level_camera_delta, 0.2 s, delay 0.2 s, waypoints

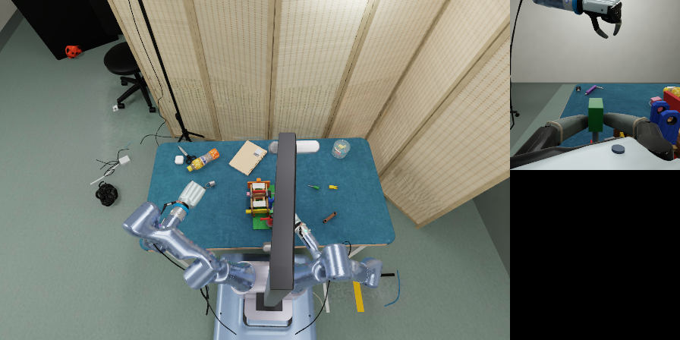R 66 1239 461, -100 0 -2, -2 0 100, 13, tips -6 78 131, -4 116 138, -12 86 85, -30 86 81, -49 91 78. L -277 1133 505, -5 94 32, 50 -26 83, 19, tips -8 73 133, -6 117 140, 5 86 85, 23 87 81, 41 93 78. Camera 1403, -1 87 49, 100 1 0

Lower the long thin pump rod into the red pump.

R500512500500499500487t500500500i500500500r500500500l500500500 L500500500500500500506t500501500i500499500m500500500
